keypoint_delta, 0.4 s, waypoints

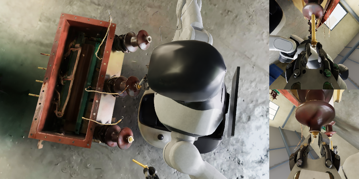R 40 1255 241, -84 36 -41, 54 64 -55, 24. L 69 1181 -229, -39 40 83, -69 -73 3, 16. Camera 2134, 0 99 17, 100 0 0

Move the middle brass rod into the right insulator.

R498502502502503498498497502 L500500500511512499489488500
